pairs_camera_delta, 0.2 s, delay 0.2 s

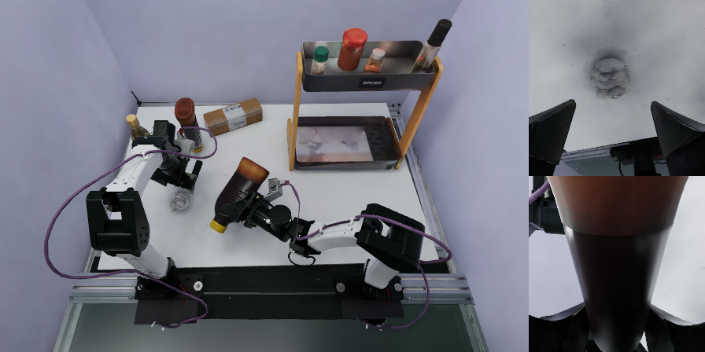R -103 96 868, -77 -47 42, 34 26 90, 54. L -285 31 975, 7 28 96, 96 25 -15, 95. Camera 949, 0 -51 -86

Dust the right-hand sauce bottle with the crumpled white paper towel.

R: position x=-8 y=-23 z=-23 rotation rx=+2.5 ry=-3.5 rz=+4.2 grip=-40 | L: position x=-7 y=+20 z=+1 rotation rx=-5.5 ry=-2.3 rz=-0.8 grip=+1
